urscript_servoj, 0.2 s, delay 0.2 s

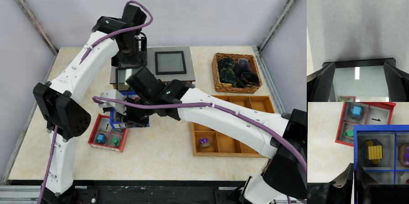R joints 54 103 86 -35 -27 -31, 226 96 161, -4 72 -69, 100 6 0, 4. L joints -27 132 138 -68 -18 -25, 480 100 179, 54 6 -84, 4 -100 -5, 80. Camera -5 -5 709, 50 2 -87, 0 -100 -2
servoj([0.9364, 1.7919, 1.4989, -0.6034, -0.4645, -0.5454]) # right
rq_move(243) # right
servoj([-0.4696, 2.3014, 2.4158, -1.1878, -0.3149, -0.4292]) # left
rq_move(20) # left

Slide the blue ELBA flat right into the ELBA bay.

servoj([0.9186, 1.8173, 1.5245, -0.6118, -0.4692, -0.5718]) # right
rq_move(255) # right
servoj([-0.4565, 2.3316, 2.5010, -1.1377, -0.3418, -0.4254]) # left
